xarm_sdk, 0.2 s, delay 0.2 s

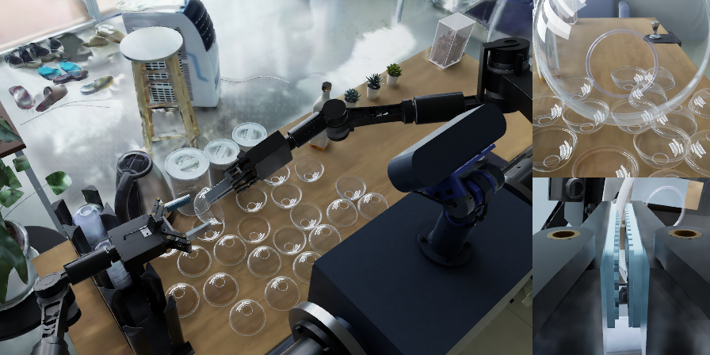R 480 72 308, 12 94 -32, 14 -34 -93, 3. L 489 105 268, -5 -100 -6, -100 5 -2, 84. Camera -120 393 1114, 53 -42 -74, -62 -79 0
right.set_servo_cartesian([479.7, 72.3, 308.4, -109.0, -10.1, -4.0])
right.set_gripper_position(27)
left.set_servo_cartesian([489.3, 105.5, 268.2, -161.8, -86.6, -110.9])
left.set_gripper_position(850)

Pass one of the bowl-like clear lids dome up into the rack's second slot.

right.set_gripper_position(29)
left.set_servo_cartesian([488.9, 101.9, 268.3, -162.2, -86.8, -110.8])
